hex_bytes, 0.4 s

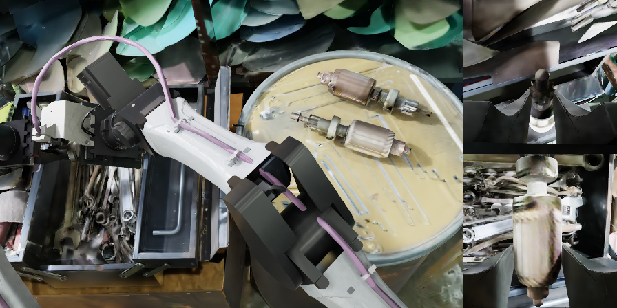R -264 696 438, -64 73 24, 0 -31 95, 49. L -368 703 441, 27 91 32, 0 -33 94, 23. Camera 697, -8 86 51, 100 9 0

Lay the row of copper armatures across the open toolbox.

8178067D37EE8078052B27F581C7C57ED8048055B6
